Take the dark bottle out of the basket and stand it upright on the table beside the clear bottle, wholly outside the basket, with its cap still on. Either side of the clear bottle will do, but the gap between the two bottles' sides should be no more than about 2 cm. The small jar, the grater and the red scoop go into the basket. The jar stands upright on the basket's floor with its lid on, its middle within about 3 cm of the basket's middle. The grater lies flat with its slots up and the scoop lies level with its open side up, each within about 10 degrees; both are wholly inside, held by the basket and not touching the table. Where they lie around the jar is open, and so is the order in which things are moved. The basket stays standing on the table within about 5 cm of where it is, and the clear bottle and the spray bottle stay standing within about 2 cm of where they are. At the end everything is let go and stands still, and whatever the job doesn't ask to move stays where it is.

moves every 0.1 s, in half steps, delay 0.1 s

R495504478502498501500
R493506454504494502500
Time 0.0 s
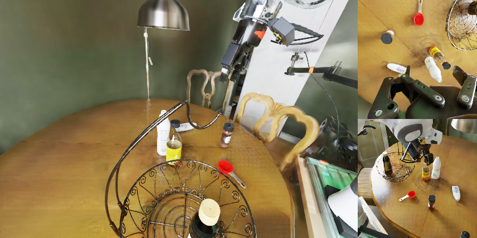C529 R541531366478598498437484424087e653443300

R489510430508488502500
R486510413513486506500
R488510405515482510500
R492510405517482510500
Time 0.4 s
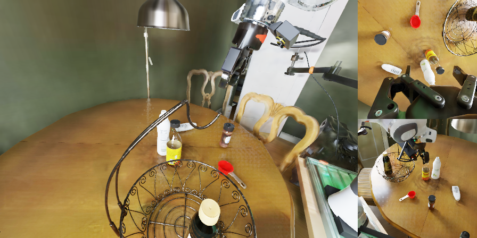C529 R538533355478598500444487418087e655443298

R496510407516482512500
R497512410518480513500
R496514412517480515500
R496516412517478515500
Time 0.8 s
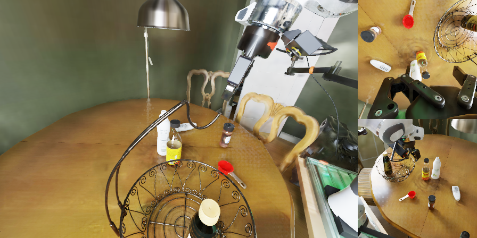C529 R536535343474596504454491412087e660445295

R495518413515478516500
R495520413514476518500
R492522414513476519500
R492522414512474521500
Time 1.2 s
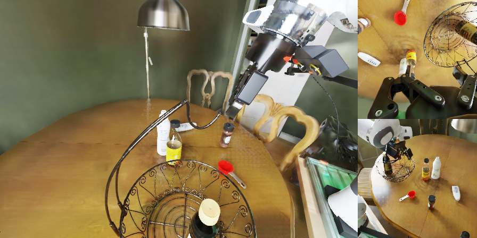C529 R534539330467594507466495406087e665446293

R491524412510472520500
R491524413507472521500
R491526413507472521500
R490526415507470521500
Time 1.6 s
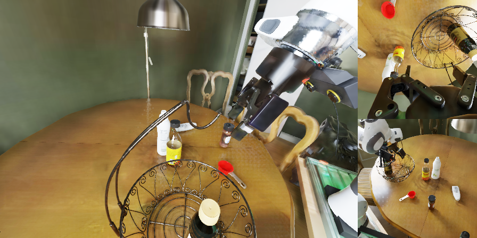C529 R532544316458591506479497402087e668447295

R489530417506470520500
R487532416505470522500
R484536417503472521500
R484538419502474519500
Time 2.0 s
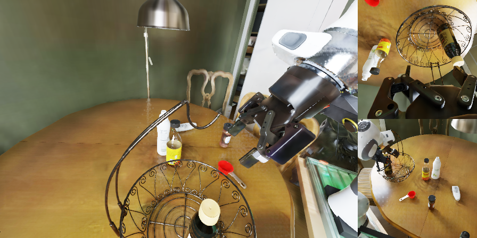C529 R530548302447585501495499400087e667446299

R487530443501480512500
R486528451501484512500
R485524457501486512500
R487522458499486511500
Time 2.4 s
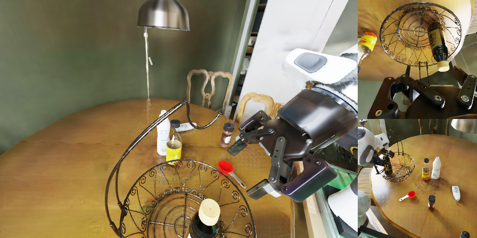C529 R528553293442581497505500400087e660444302

R489520468499488506500
R490516475499492506500
R489514481500494504500
R491510482500494504500
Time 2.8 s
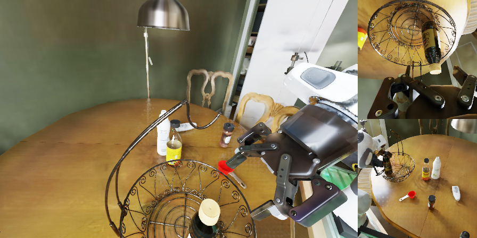C529 R528555288440580494509499400087e655443303

R491510482500496504500
R490508484500496504500
R490508484
R491508482500496504500
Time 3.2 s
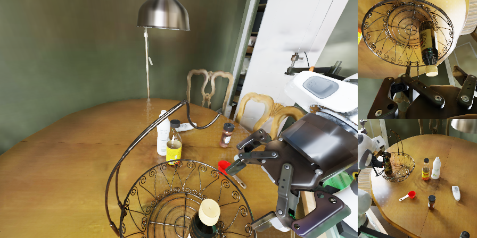C529 R527558285440579493511500401087e651442303

R490504484
R490500489
R490498493
R491496496
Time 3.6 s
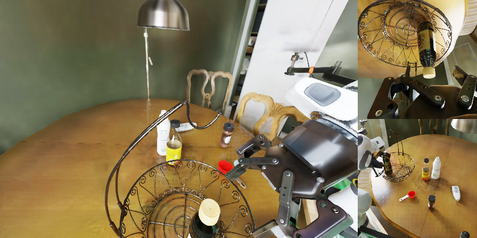C529 R527559284439579492512500401087e649442303

R491494496
R491494496
R493494497
R492496498
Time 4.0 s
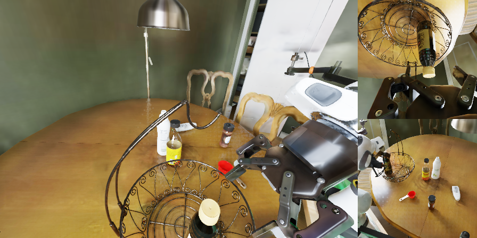C529 R527558283439578492512500401087e648442303

R494498499
R496500500
hold
hold
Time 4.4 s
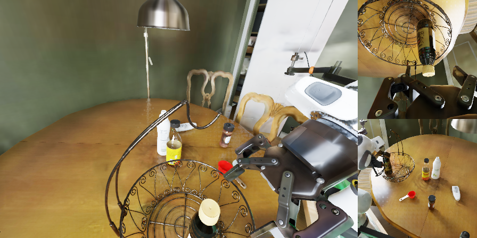C529 R526558283438578492513500401087e648442303

hold
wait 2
R487516498
R472532498
R460552496
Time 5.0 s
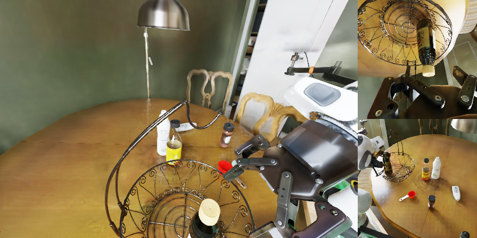C529 R525559283438578492513500401087e645442303

R450566494
R446570492
R445568489
R454556489
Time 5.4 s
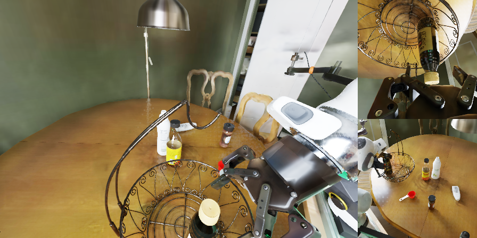C529 R519567283438578493512500401087e630443302

R460544490
R474528490
R484514492
R492504494497498501478
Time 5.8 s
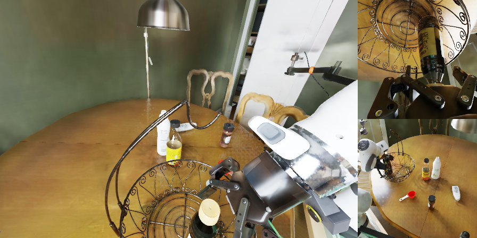C529 R515573282439579493512501401087e620445300

R496498494497498501478
R500496496497500501481
R500496496497500501492
R500496496
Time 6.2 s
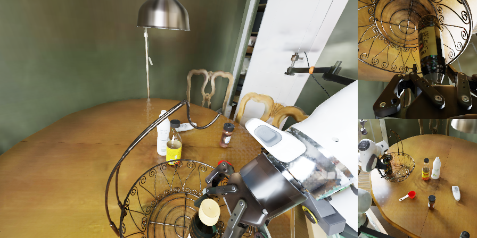C529 R514573282438578493513501401065e618445300

hold
hold
hold
hold
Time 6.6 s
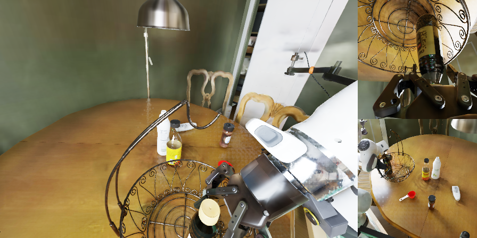C529 R514573281438578492513500401065e618445300

hold
hold
R502498501500500500460
R503498499500500500460
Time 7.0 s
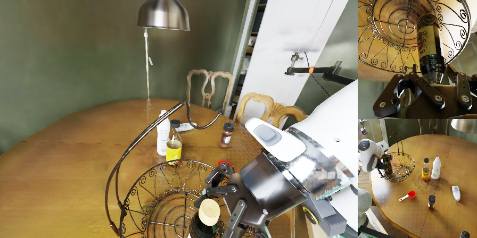C529 R514573282438578492513500401062e618445300

R503498499500500500460
R503498499500500500460
R503500499500500500460
R503500499500500500460
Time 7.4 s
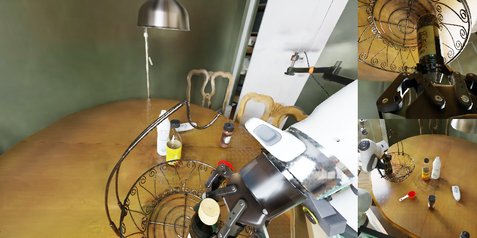C529 R514573282438578492513500401051e618445300

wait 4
R503478499
R503458499
R503438499
R502420501
R502430501
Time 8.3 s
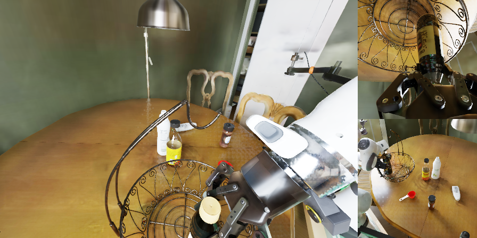C529 R514570281439579492512499401051e622444301

R501446503
R502466505
R502480505
R502486505
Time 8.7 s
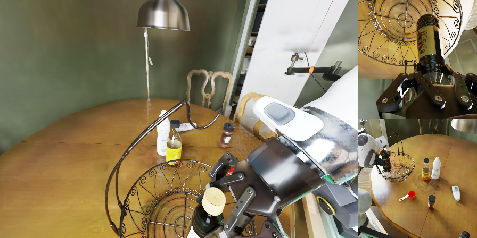C529 R514564281438578492512498401051e629443301

R498486504
R496486503
R497486501
R497490501
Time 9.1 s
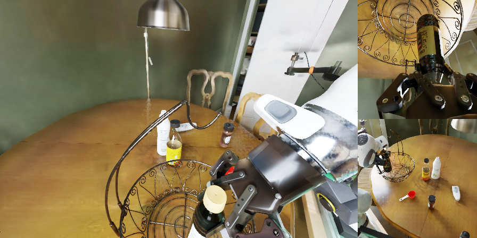C529 R515563282438578492512500401051e630443301

R498496499
R498500499
hold
R498504499
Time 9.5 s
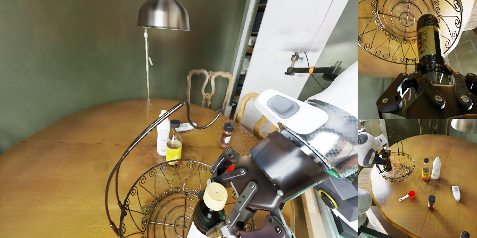C529 R515562282438578492513500401051e632442302

R498504499
R507486519501502498490
R518470537501504498490
R527450555500506500490
R535436566500508500490
R543432572500508500490
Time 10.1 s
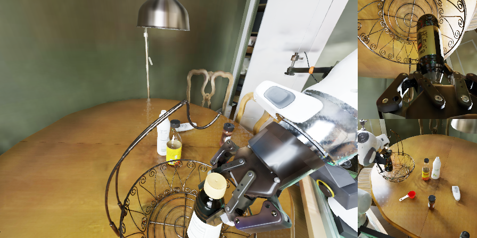C529 R516559287439579494510500400051e638442303

R546432575500508500490
R547436578500510500490
R543440581500512500490
R538446583500514500490
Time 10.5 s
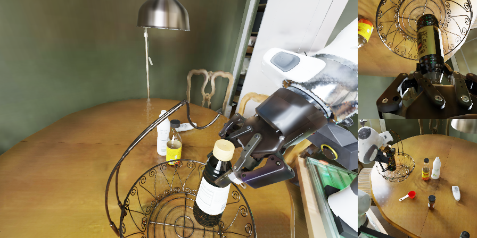C529 R520551297439579497505500400051e652443304

R534450585501514498490
R529456587501516498490
R523460591502518496490
R517468595502520496490
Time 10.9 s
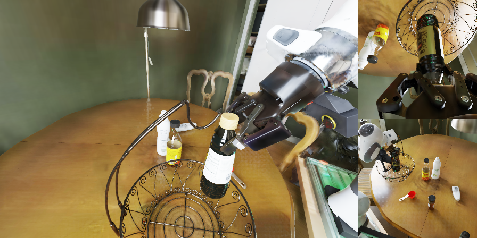C529 R524544309440580501497499400051e664445301

R510476596502522496490
R502482598499524497490
R495486598499526497490
R488492599498526499490
